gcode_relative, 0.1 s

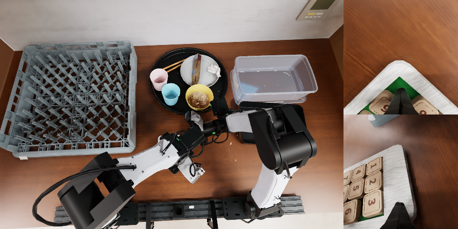R 272 -31 22, -10 87 -48, 88 -14 -45, 0. L 173 -4 23, -2 -10 -100, -68 73 -6, 0. Camera 68 25 794, 37 -1 -93, -5 -100 -1

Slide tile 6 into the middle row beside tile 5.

T2 G91 G1 X4.5 Y-0.2 Z2.6 A-0.6 B-0.5 C-0.2 S0.0
